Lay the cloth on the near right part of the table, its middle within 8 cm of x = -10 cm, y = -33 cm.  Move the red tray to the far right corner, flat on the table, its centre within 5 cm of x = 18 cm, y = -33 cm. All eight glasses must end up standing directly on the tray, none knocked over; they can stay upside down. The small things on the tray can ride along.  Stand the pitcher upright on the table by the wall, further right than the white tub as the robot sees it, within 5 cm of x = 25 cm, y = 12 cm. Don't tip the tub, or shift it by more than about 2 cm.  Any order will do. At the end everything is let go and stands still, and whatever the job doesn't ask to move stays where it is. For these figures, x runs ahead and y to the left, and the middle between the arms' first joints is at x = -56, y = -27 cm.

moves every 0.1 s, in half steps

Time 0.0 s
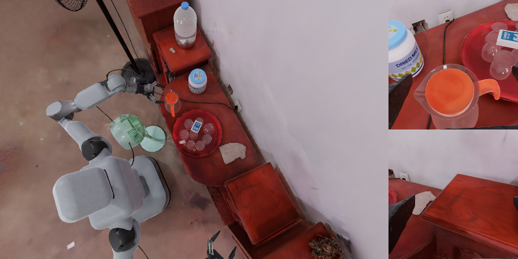C576 R542745172565528571574500433101e412761098 L455776371583556500499502400100e311748330

R500514525496496500460
R503526549490490502460
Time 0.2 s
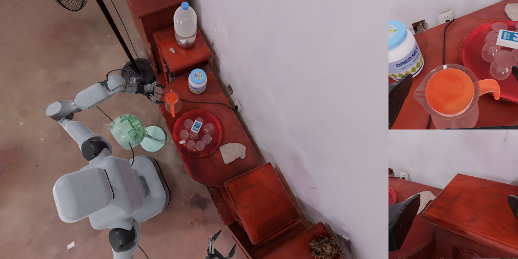C576 R542746174564529571575498434083e414760098 L455776371583556500499502400100e311748330

R503548590483482502460e547440480
R506560609480478503477e567424476
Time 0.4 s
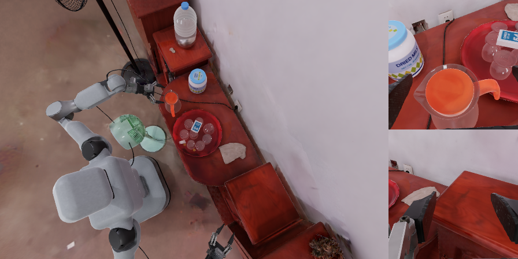C576 R543750184559534573579494439058e419754096 L455776371583556500499502400100e311748330

R500574624476474508488
R504572622477474506500
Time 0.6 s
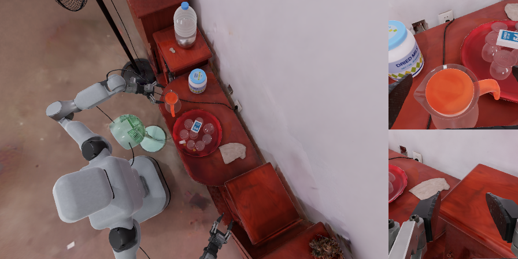C576 R544757196552541575584491447051e428747095 L455776371583556500499502400100e311748330

R504570622478476504500
R505572618477476506500
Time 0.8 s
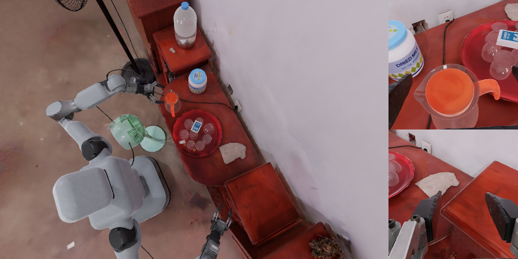C576 R544764209545547576589488455050e440741096 L455776371583556500499502400100e311748330

R505570620475476505500
R508568617476476503500
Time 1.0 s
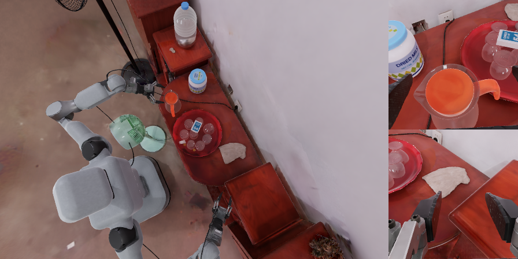C576 R545770221537554575592485464050e453734099 L455776371583556500499502400100e311748330

R506570616478476504500
R507572615477478506500
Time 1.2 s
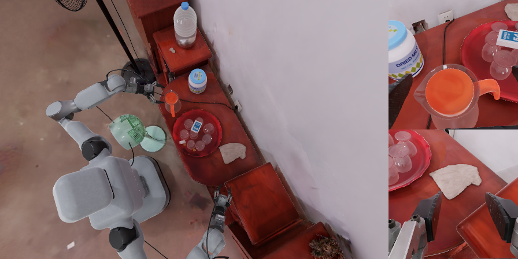C576 R545776234530561574595484474050e466727106 L455776371583556500499502400100e311748330

R508572613475478505500
R511572612476476503500
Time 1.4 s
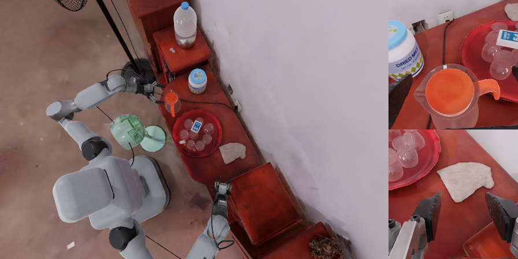C576 R545781243525566571597484481050e476722113 L455776371583556500499502400100e311748330

R516580606476476503500
R520590599475478505500
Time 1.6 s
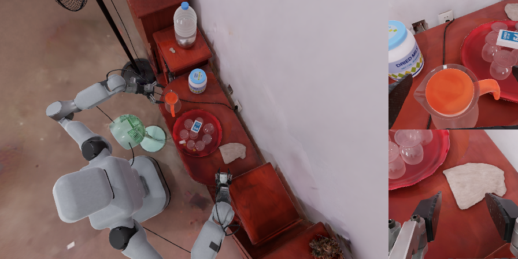C576 R546791257516573566599484494050e490717130 L455776371583556500499502400100e311748330

R527602586476478503500
R530608577476478503500
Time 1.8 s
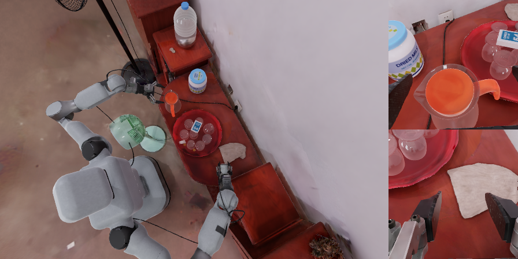C576 R548801267509578561599485504050e498716144 L455776371583556500499502400100e311748330

R535620562476478503500
R537622558476478503500
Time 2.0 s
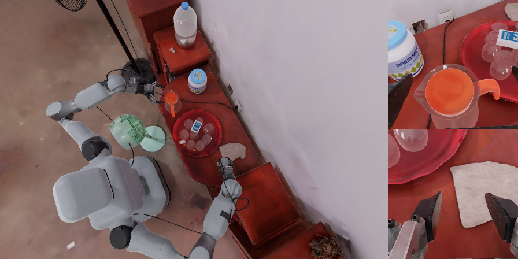C576 R550812274503583555598487515050e504719159 L455776371583556500499502400100e311748330

R538616540477482501500
R532606533479484500500
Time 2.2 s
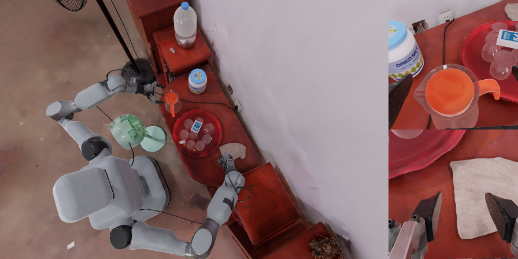C576 R552823279498587549597489523050e507723172 L455776371583556500499502400100e311748330

R527586514484490501500
R516570504488492501500
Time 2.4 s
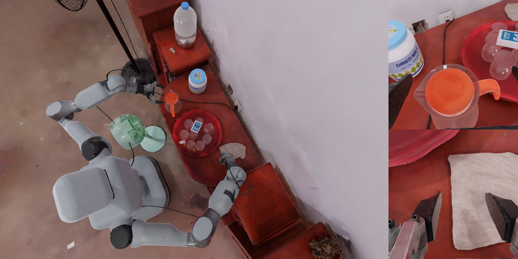C576 R554831280496590544596491528050e508727180 L455776371583556500499502400100e311748330

R512538495493496501500
R506514497
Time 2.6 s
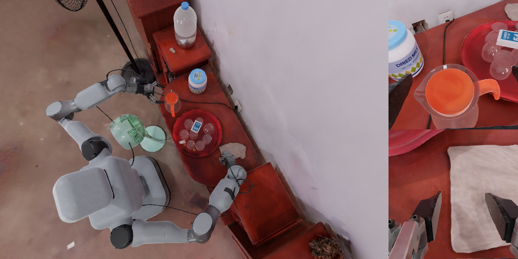C576 R554834280495590542595492529050e508729183 L455776371583556500499502400100e311748330

R506500497
hold
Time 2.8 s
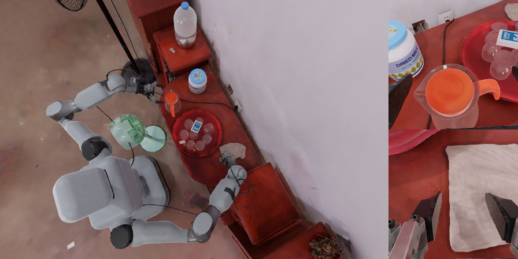C576 R555834280495591542595492529050e508729183 L455776371583556500499502400100e311748330

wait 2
R500506500
R496512498
R494516499
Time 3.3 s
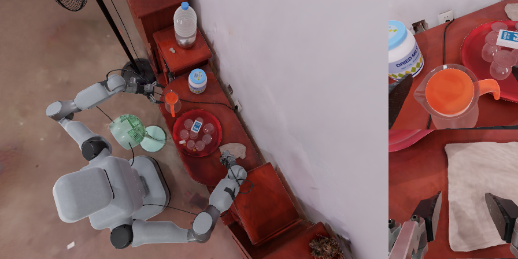C576 R555835280495591542595492529050e508729184 L455776371583556500499502400100e311748330

R492518498
R495516497
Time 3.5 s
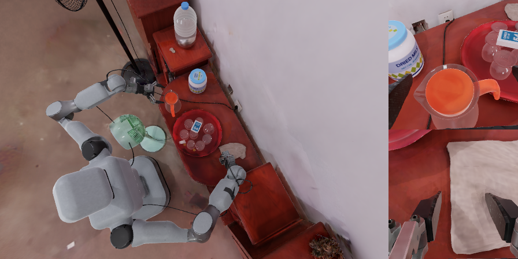C576 R554837280495591542595492529050e508730184 L455776371583556500499502400100e311748330

R495516497
R496516498
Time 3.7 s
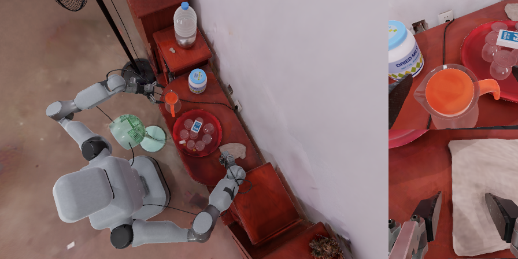C576 R554838280495591542595492529050e508731184 L455776371583556500499502400100e311748330

R496518498
R498516499
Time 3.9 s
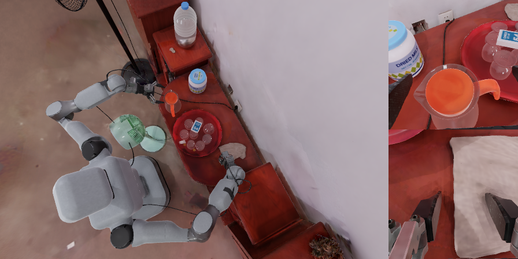C576 R554839279495591542595492529050e508731184 L455776371583556500499502400100e311748330

R500516500
R500500500
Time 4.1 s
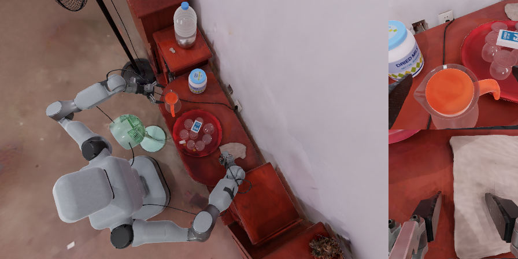C576 R554840280495590542595491529050e508732184 L455776371583556500499502400100e311748330

R500500500
hold
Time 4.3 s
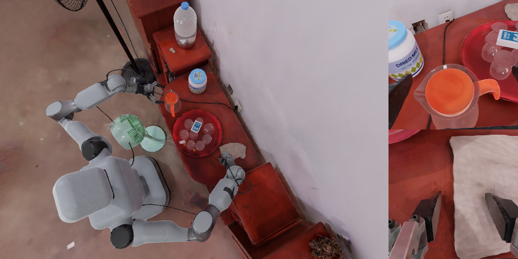C576 R554840280495591542595492529050e508732184 L455776371583556500499502400100e311748330

hold
R500502500500500500460
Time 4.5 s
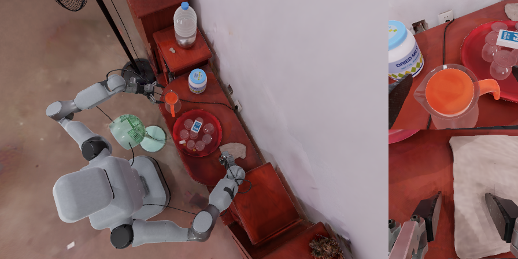C576 R554840280495591542595491529045e508732184 L455776371583556500499502400100e311748330

R498502499500500500460
R496504500500500500460
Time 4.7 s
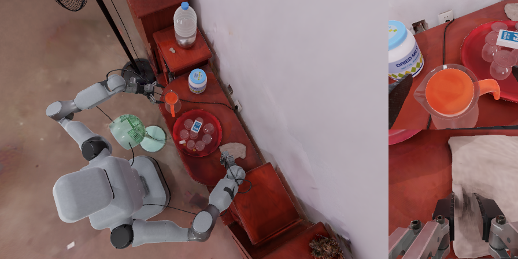C576 R554839280495590542595491529016e508732184 L455776371583556500499502400100e311748330

R498504499500500500478
R502502496500500500492
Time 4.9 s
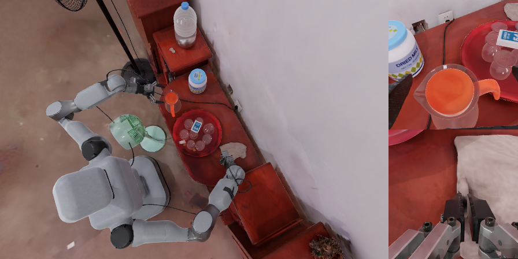C576 R554840280495590542595491529009e508732184 L455776371583556500499502400100e311748330

R503500499500500500492
R501500498500500500492
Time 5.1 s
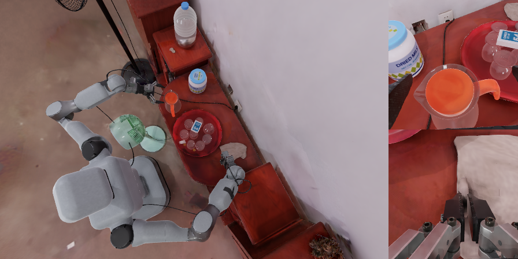C576 R554840280495590542595492529009e508732184 L455776371583556500499502400100e311748330

R500482500
R500464500
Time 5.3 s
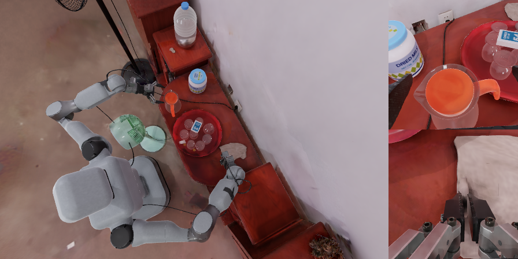C576 R554839279495591542595492529009e508731183 L455776371583556500499502400100e311748330

R501466503
R502482505
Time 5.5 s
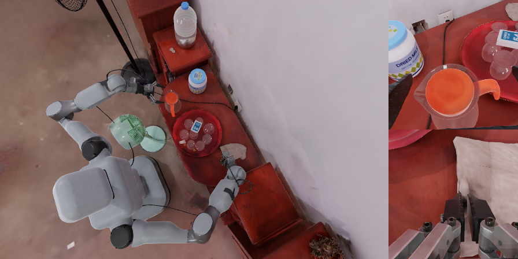C576 R554836279495591542595491529009e508729183 L455776371583556500499502400100e311748330

R497496505
R498496504
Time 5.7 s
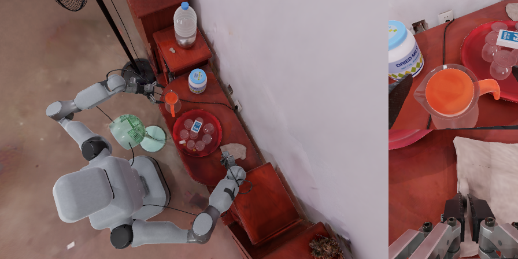C576 R554836279495591542595491529009e508729183 L455776371583556500499502400100e311748330

R500496504
R500496504
R500496504
R498498504
R498498504
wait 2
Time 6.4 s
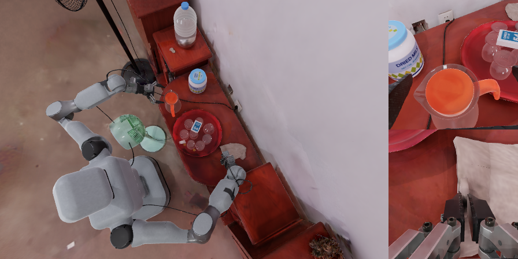C576 R554836280495591542595492529009e508729183 L455776371583556500499502400100e311748330

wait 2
R491498484
R481498467500502500492
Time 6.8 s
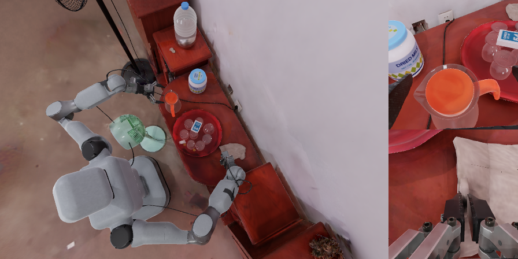C576 R553835278495590543595491529009e508728180 L455776371583556500499502400100e311748330

R463498437500504500492
R445498419500504500492
